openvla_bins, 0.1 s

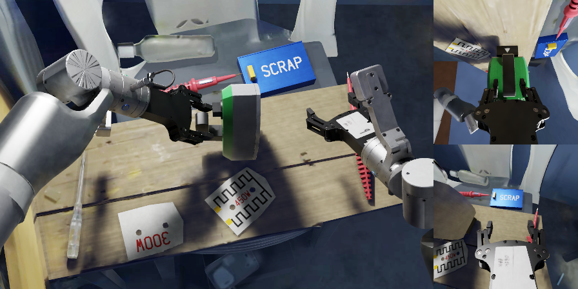R 195 -60 1018, -33 -51 79, 92 -36 16, 70. L -23 -39 1016, 70 21 68, -3 -94 33, 43. Camera 1119, 0 -33 -95

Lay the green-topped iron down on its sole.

128 128 128 128 128 128 255 128 128 128 128 128 128 155
